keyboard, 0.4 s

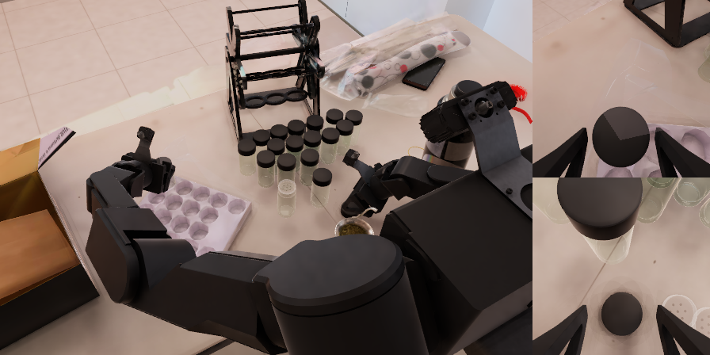R 196 844 662, -49 82 30, 52 0 85, 60. L -251 804 725, 26 57 78, 95 0 -33, 57. Camera 897, 0 76 65, 100 0 0

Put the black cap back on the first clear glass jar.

R> d1 f15 w1 z6
